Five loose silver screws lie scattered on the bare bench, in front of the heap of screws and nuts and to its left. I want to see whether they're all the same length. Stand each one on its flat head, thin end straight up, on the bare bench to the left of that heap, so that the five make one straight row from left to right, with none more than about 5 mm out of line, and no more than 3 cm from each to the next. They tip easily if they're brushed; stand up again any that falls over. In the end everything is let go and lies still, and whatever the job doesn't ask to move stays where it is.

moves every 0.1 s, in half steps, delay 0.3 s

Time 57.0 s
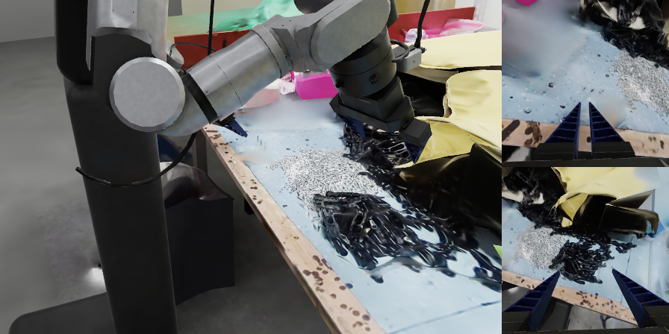C530 R558587418545581537562501422104e470548375 L496631524571567522551472418018e409541544

L497490473475476513500
L499490473474476511500
L499492473474474511500
L498494471474474511500
L498496471472474510500
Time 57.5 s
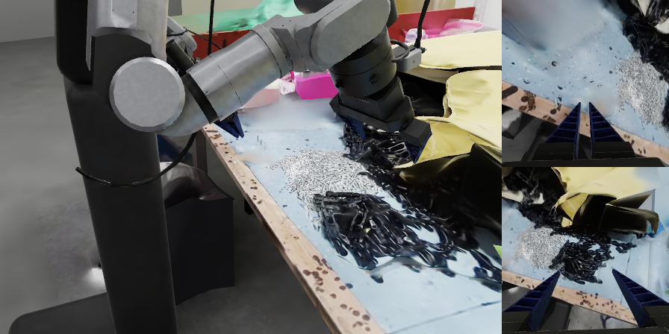C530 R558587418545581537562501422104e470548375 L493630518555581519574463443018e411541545

L497496473472474510500
L498498475472476510500
L499500473472476510500
L500500477472476510500
L498502477472476510500
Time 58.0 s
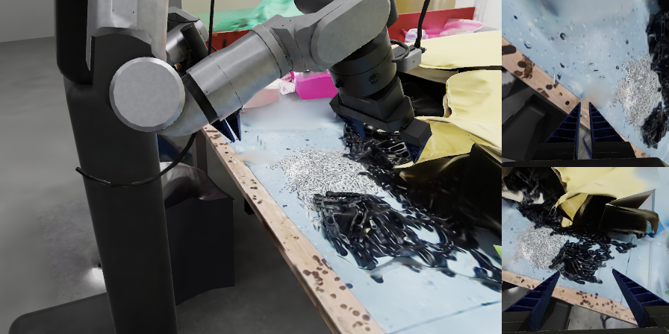C530 R558587418545581537562501422104e470548375 L491630512543590510587462469018e412542544

L498504484472476512500
L498506484470478512500
L502506487470478512500
L499508492473478514500
L501508496473478514500
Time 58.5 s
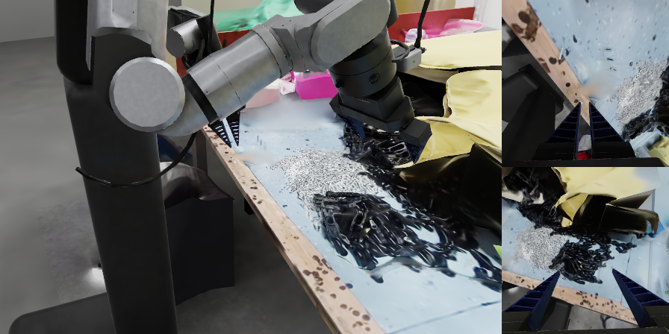C530 R558587418545581537562501422104e470548375 L489631504532594490595468502018e414542545

L501508496475480513500
L501506504486486509500
L501508502485486512500
L501508496476482515500
L504510499476480515500
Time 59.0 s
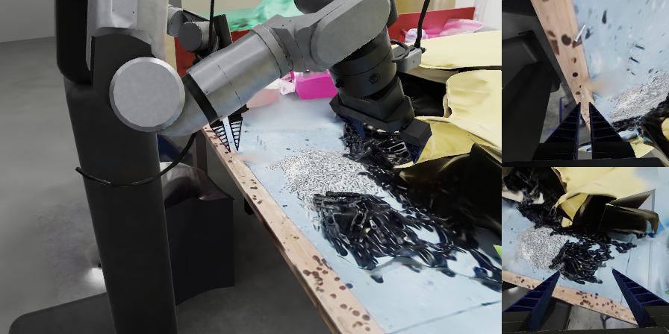C530 R558587418545581537562501422104e470548375 L489632502524594474595482524018e416541546

L503510501480482515500
L503506501489490510500
L503502503
hold
hold
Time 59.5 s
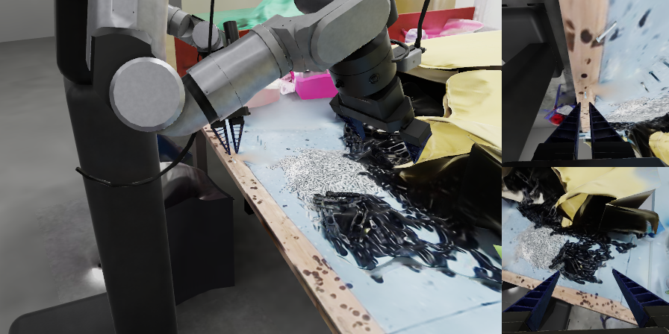C530 R558587418545581537562501422104e470548375 L488634501517590460592499539018e419541547

hold
L501504497
L501510497
L501512497
L501512496
L500510494
L501508496
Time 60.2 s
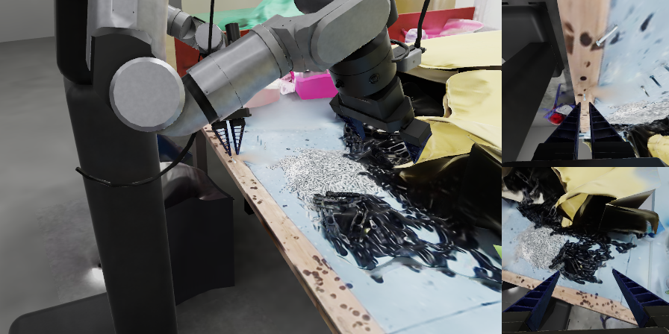C530 R558587418545581537562501422104e470548375 L489635501517590460592500539018e420542546

L499508498
L499506498
L499506498
L499504498
L497506499
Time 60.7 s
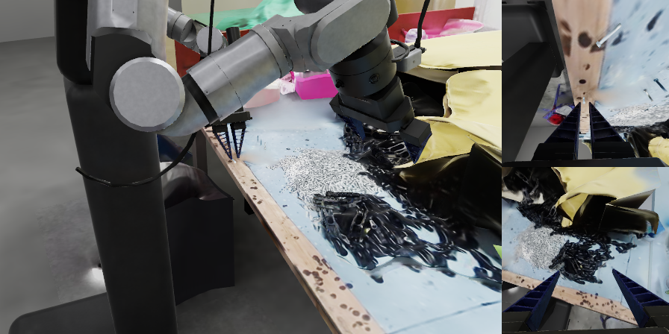C530 R558587418545581537562501422104e470548375 L489637500517590460592500539018e421543545

L499506496
L499504496
L500500500
L500500500
hold
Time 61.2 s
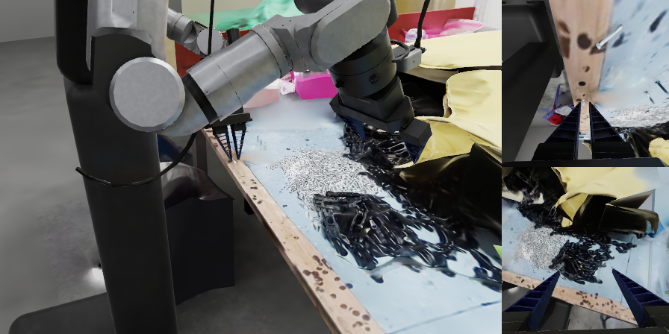C530 R558587418545581537562501422104e470548375 L489638500517590460592500539018e421543545

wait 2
L498504501500500500493
L497506499500500500493
L497504499500500500485
L495504498500500500488
L496504499
L496504499
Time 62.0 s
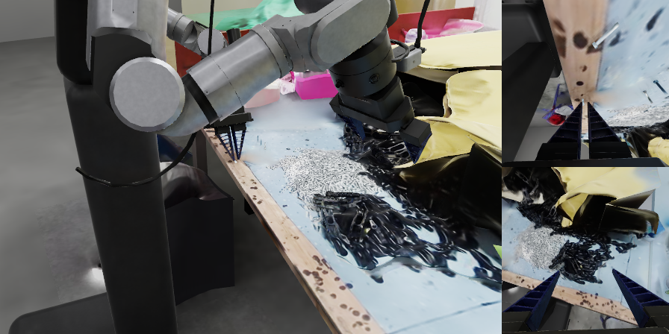C530 R558587418545581537562501422104e470548375 L490638500518590460592500539008e421543545

L494504500
L494496500
L496488499
L498484501509508495498
L503484503518514485498
L500484500524520483498
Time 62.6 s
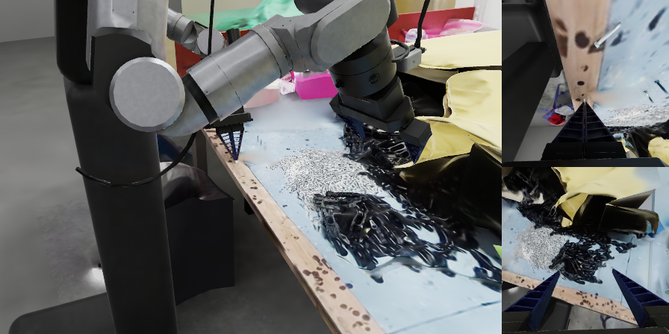C530 R558587418545581537562501422104e470548375 L489637500517590460592500539003e420543545

L498484501526522483498
L501482504526522483498
L500486506526522484498
L503486508526522484498
L501486510527522486498
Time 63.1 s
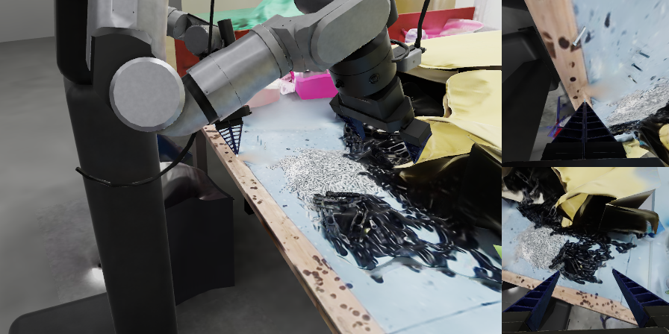C530 R558587418545581537562501422104e470548375 L490634503524594475595482524003e417542545

L501488515527522486498
L503490516529524486498
L501494521530524488498
L503494520528524490498
L504494522528524490498
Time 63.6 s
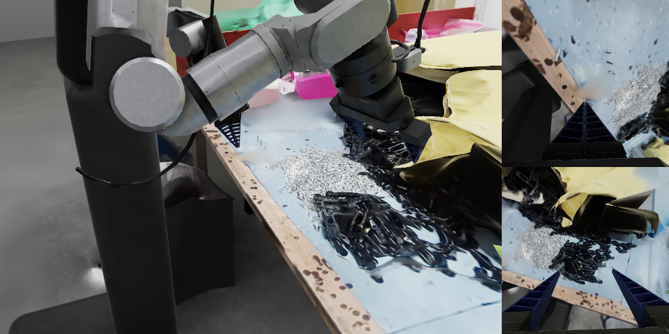C530 R558587418545581537562501422104e470548375 L492631508535594497593465494003e414542545

L507494525528524488498
L506496528528524488498
L504500528526526489498
L504502528526526489498
L503504533528526488498
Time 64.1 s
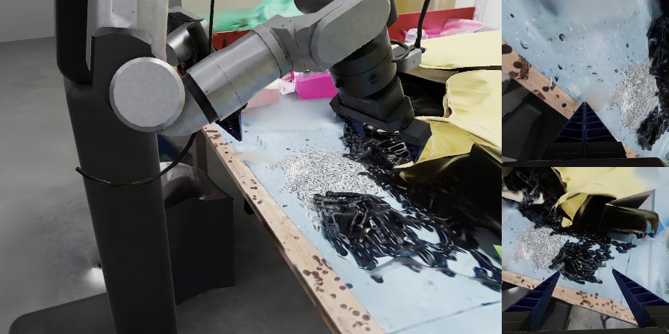C530 R558587418545581537562501422104e470548375 L494629515546588512585460465003e413542545

L504506530526526489498
L502508531526526489498
L504508528525526487498
L503510527525526487498
L503512527527526486498
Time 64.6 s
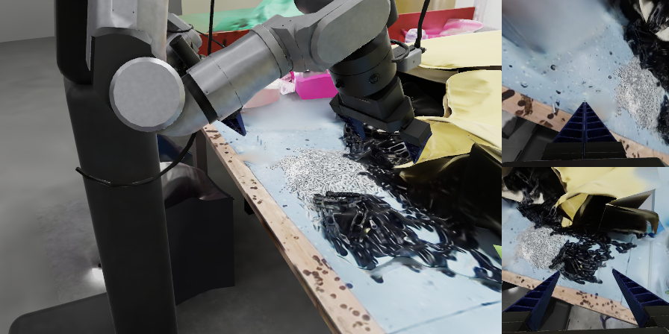C530 R558587418545581537562501422104e470548375 L496629522559579519570462440003e411541546

L502512525527526486498
L500514519525524487498
L502514516525524487498
L501516515525522487498
L498516513523520488498
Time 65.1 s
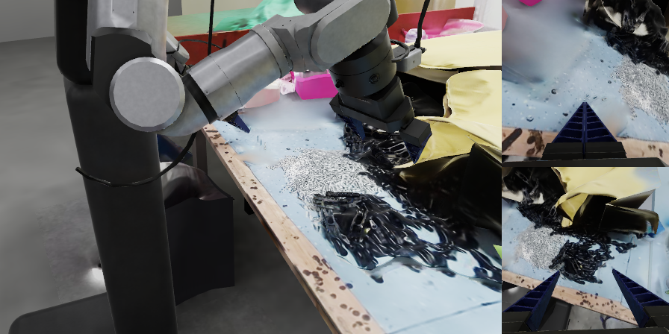C530 R558587418545581537562501422104e470548375 L499630529574564521548472417003e408540545

L496514508516514492498
L498512505516512492498
L505508502519514489498
L502512506518512491498
L502512506519512489498
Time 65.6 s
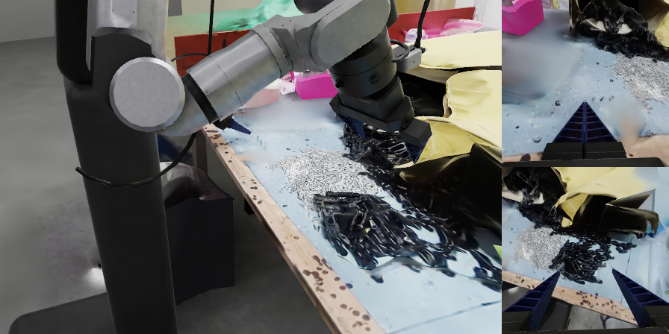C530 R558587418545581537562501422104e470548375 L500633532585549518529486405003e408543541

L503510503523516488498
L498510501515510495498
L499506503
hold
hold
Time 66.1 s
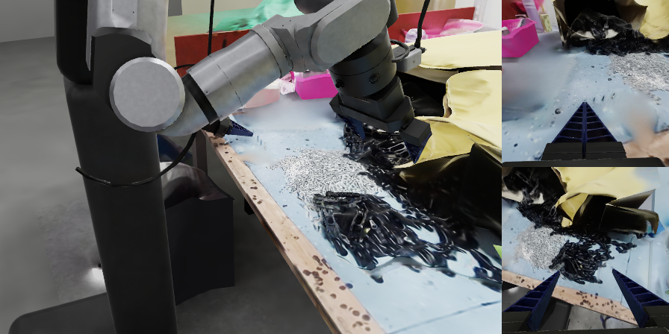C530 R558587418545581537562501422104e470548375 L501635533591538516517500402003e412546538

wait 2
L500504500
L500506500
L500506500
L500504500
L500504500
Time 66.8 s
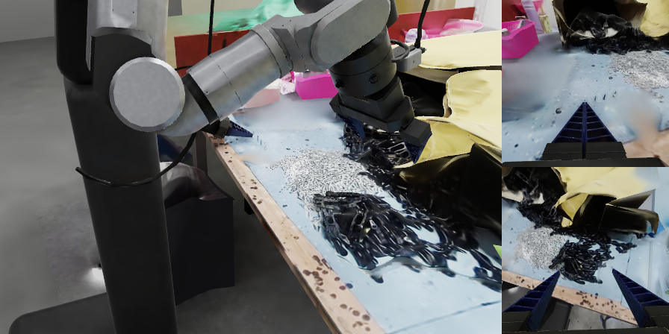C530 R558587418545581537562501422104e470548375 L501635533591538516517500402003e413547537

hold
L500502500
L500502500
L500502500
L500502500
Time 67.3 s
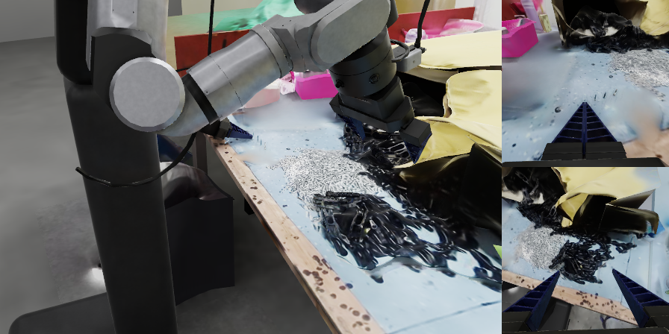C530 R558587418545581537562501422104e470548375 L501636533591538516517500402003e414547536

L502504499
L502504499
L499504498
L497506499
L500500500
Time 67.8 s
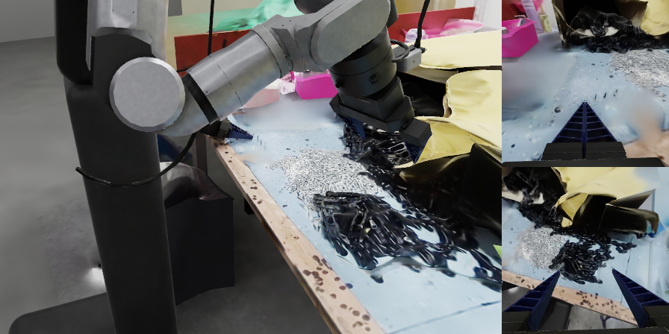C530 R558587418545581537562501422104e470548375 L501637533591538516518500402003e414547536

hold
hold
hold
hold
L499500503500500500514
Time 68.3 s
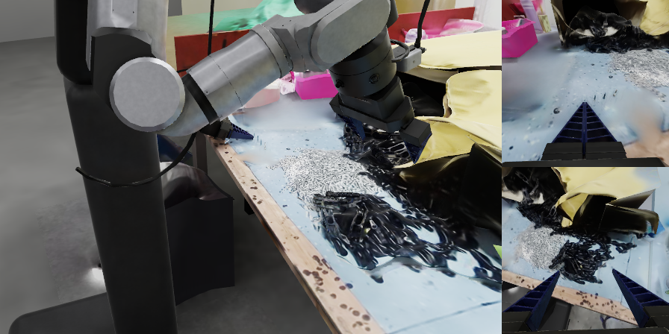C530 R558587418545581537562501422104e470548375 L502637532591538516517500401003e415547536

L499500503500500500509
L500500500500500500506
hold
hold
hold
L496498499
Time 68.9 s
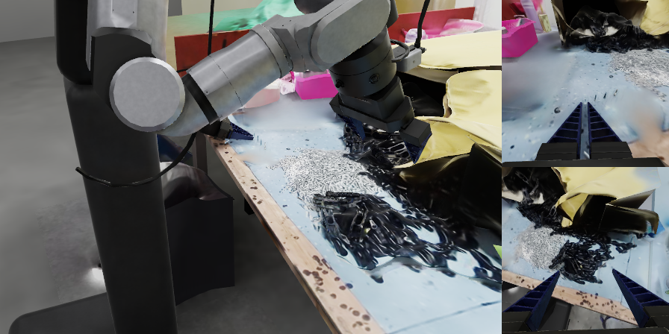C530 R558587418545581537562501422104e470548375 L502637533591538516517500402012e414547536

L489496498
L482490498
L480486497
L484486497493494509506
L489486498485490518506
L495480493478486521500
L494480494477484525500
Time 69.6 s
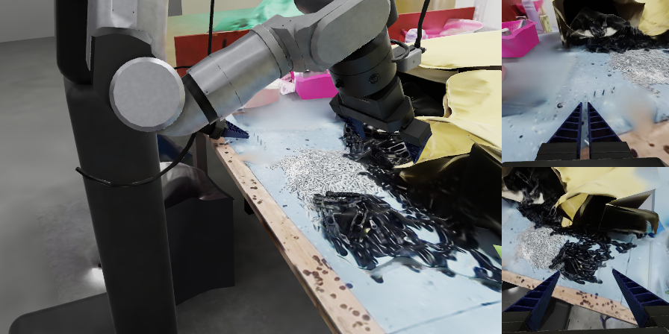C530 R558587418545581537562501422104e470548375 L497635533589542517519500402014e410545539

L495478491477484525500
L495478491477484525500
L493482492480484526500
L495482493480484526500
L494486489480484528500
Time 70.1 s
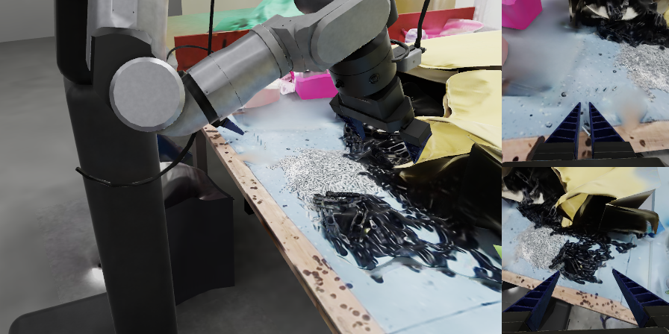C530 R558587418545581537562501422104e470548375 L494633532575563519533489406018e405539545

L493488492482486527500
L493490492482486527500
L490492497480486528500
L494494496480486526500
L494496500482486527500
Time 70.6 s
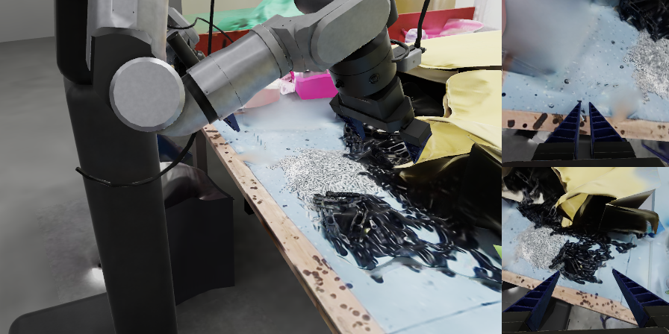C530 R558587418545581537562501422104e470548375 L490631531552584516551484416018e413533555

L496498499480486528500
L495500504480486526500
L496502506480486526500
L496504506480486526500
L498504507479484524500
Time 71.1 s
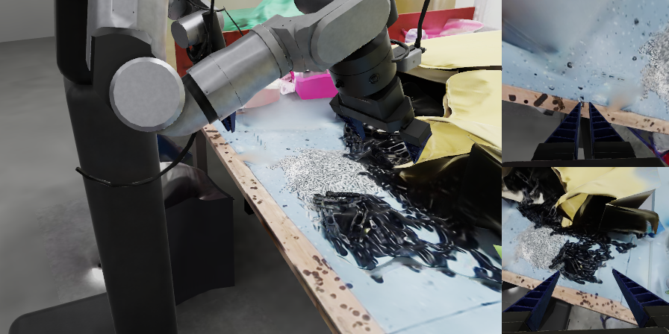C530 R558587418545581537562501422104e470548375 L486631528526596502566483427018e424528560

L498506505477484525500
L498508505478484527500
L500508506480484528500
L499510504480484528500
L501510504480482528500
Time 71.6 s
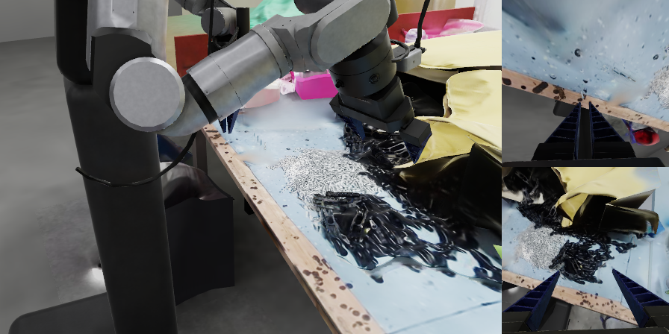C530 R558587418545581537562501422104e470548375 L484632527501598480580488441018e434527561

L500510506484484527500
L502508506485486524500
L502506506492490513500
L505502507499494504500
hold
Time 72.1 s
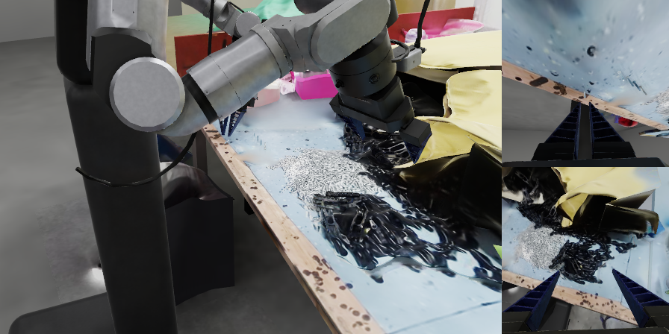C530 R558587418545581537562501422104e470548375 L483634527481591462588499453018e445531555

hold
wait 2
L499504498
L499510498
L499512498500502500500
L499510498
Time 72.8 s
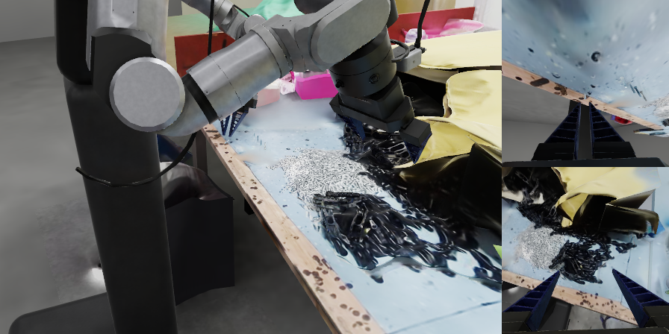C530 R558587418545581537562501422104e470548375 L483634528480590462589501455018e448532552

L499510498
L498510501
L498508501
L499506503
L498506501
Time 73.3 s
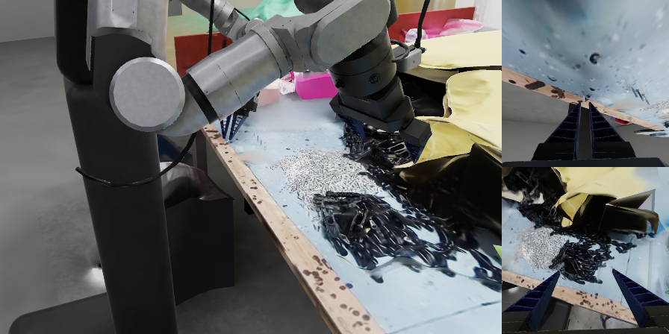C530 R558587418545581537562501422104e470548375 L483637527480590461589500454018e449533551

L498504501
L498504501
L498506501
L498506501
L500500500
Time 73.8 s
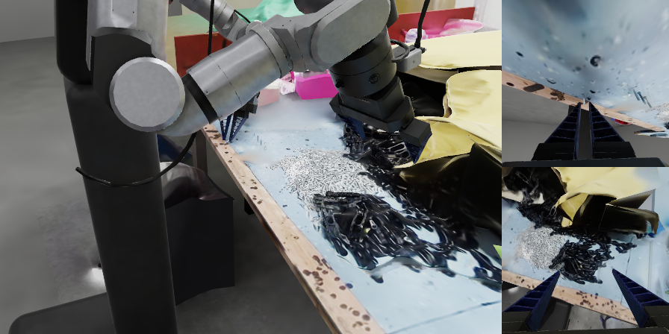C530 R558587418545581537562501422104e470548375 L483638527480590461589500455018e450533550

hold
L498498501
hold
hold
hold
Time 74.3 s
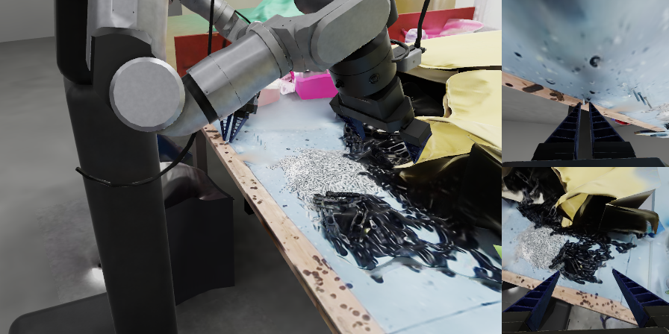C530 R558587418545581537562501422104e470548375 L483638527480590461589500455018e450534550

hold
L498504501500500500493
L500506500500500500493
L500504500500500500485
L500502500500500500489
L496504501
